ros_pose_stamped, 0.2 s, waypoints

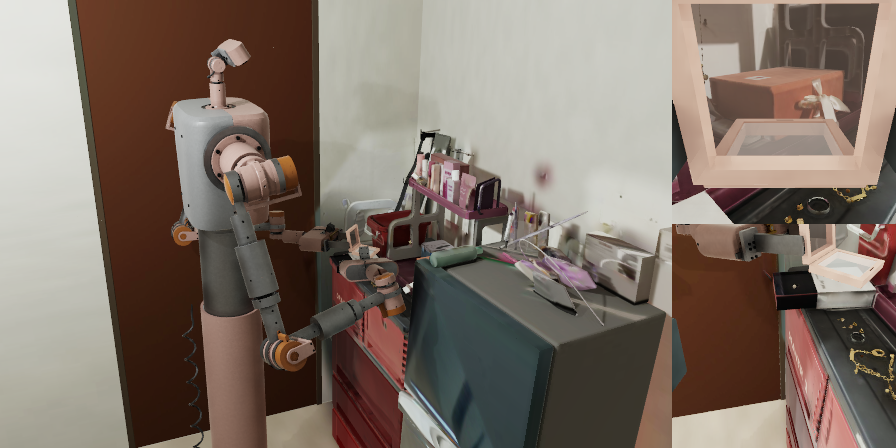R 353 -125 144, 18 95 -26, 98 -19 -1, 77. L 437 125 108, 65 -75 11, -75 -66 -2, 69. Camera -337 -1654 877, 35 87 -34, 93 -38 0
right_pose: {position: {x: 0.3533, y: -0.1251, z: 0.1437}, orientation: {x: -0.614, y: -0.505, z: -0.466, w: 0.389}}
right_gripper: {position: 0.0769}
left_pose: {position: {x: 0.4370, y: 0.1250, z: 0.1083}, orientation: {x: 0.605, y: -0.283, z: 0.681, w: 0.301}}
left_gripper: {position: 0.0690}

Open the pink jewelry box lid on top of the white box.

right_gripper: {position: 0.0780}
left_pose: {position: {x: 0.4448, y: 0.1747, z: 0.0886}, orientation: {x: 0.629, y: -0.199, z: 0.715, w: 0.229}}
left_gripper: {position: 0.0585}
